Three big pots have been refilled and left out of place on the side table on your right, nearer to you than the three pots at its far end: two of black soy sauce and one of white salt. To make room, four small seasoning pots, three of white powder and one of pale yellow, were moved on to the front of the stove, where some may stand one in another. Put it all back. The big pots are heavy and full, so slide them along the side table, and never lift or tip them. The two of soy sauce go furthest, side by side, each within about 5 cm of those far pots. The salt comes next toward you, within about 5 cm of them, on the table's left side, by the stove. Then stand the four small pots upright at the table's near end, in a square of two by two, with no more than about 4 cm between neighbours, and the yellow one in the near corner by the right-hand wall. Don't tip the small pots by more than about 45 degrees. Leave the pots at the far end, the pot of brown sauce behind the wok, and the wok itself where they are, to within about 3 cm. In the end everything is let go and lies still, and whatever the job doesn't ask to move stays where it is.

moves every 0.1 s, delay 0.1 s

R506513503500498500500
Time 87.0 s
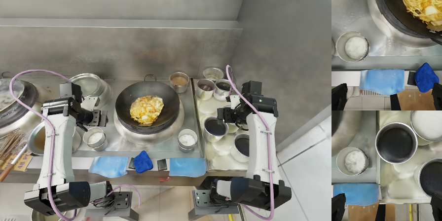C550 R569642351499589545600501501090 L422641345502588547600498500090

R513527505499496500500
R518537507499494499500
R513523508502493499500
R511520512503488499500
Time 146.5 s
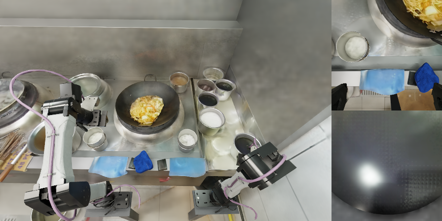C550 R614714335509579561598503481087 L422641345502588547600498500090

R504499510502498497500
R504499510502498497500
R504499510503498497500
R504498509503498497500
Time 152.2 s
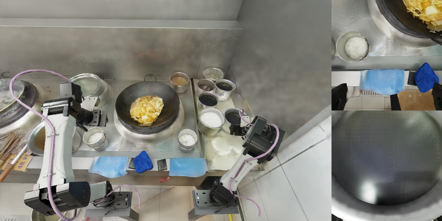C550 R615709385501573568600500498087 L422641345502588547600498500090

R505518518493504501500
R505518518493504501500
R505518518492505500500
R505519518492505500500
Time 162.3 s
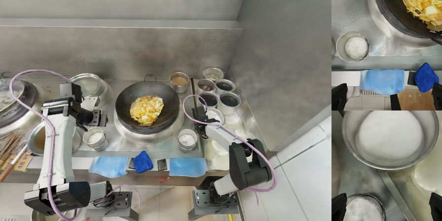C550 R557687374532578554585502447087 L422641345502588547600498500090

R501502499
R500502500
R499503500
R499503500
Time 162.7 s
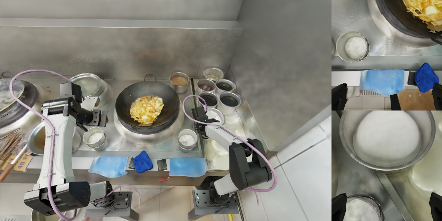C550 R558687373533577554584501446087 L422641345502588547600498500090

R499503500
R500502500
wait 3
R504514506
R508527512
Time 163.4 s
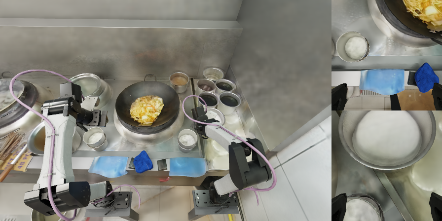C550 R558688373534577554584500446087 L422641345502588547600498500090

R507525512
R509524516
R508521522505498502500
R509525525506498502500
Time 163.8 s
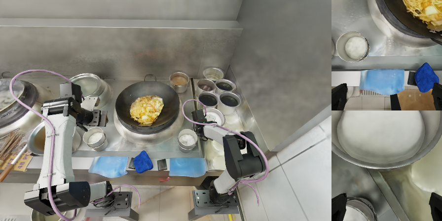C550 R561698375535579550584497446087 L422641345502588547600498500090

R508528524505498501500
R504515520505498502500
R503509521506498502500
R503507520506498502500
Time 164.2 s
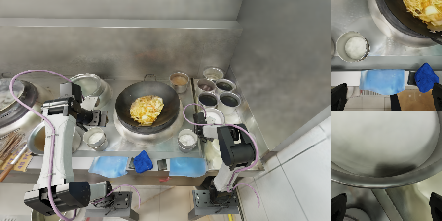C550 R563708378535579550584497446087 L422641345502588547600498500090

R504511518505498502500
R503509514504498502500
R503502514504498502500
R504497514504498501500
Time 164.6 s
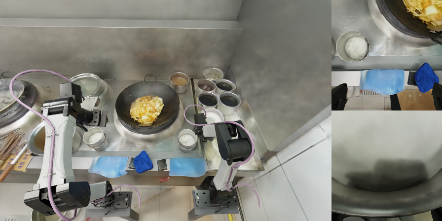C550 R564712381535578551584498446087 L422641345502588547600498500090

R505496514503499501500
R505496514503499501500
R505495516503499502500
R504493519504498502500
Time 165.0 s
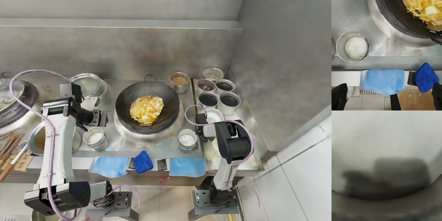C550 R566713382535579551584497446087 L422641345502588547600498500090

R504491520504498502500
R504491519504498501500
R503492517504498501500
R504492515504499501500
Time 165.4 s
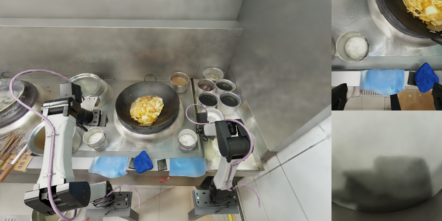C550 R567713383534579551585498447087 L422641345502588547600498500090

R504491514504500501500
R504491514505500501500
R504490514505500501500
R504490514505500501500
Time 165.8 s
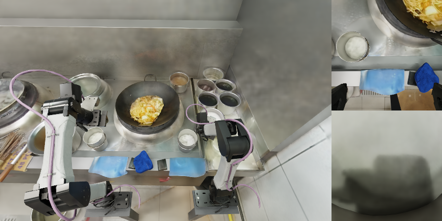C550 R567714384533579551585498447087 L422641345502588547600498500090

R504490513505501500500
R504491512505502500500
R504491510505502499500
R504492509505502499500
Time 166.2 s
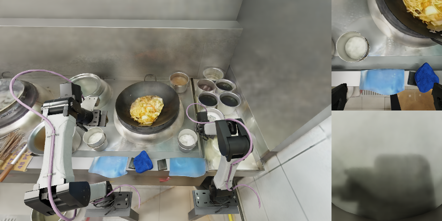C550 R566714385532580551586499449087 L422641345502588547600498500090

R504492508505502499500
R504492508505502499500
R504492508505502499500
R504492508504502499500
R504492508504502499500
R503492507504502499500
R503493506504501499500
R502494505503501499500
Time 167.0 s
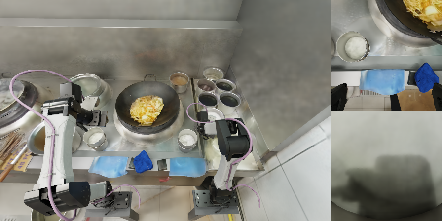C550 R567713386532579552585500448087 L422641345502588547600498500090

R502494504503501499500
R501495503
R501495503
R501496502
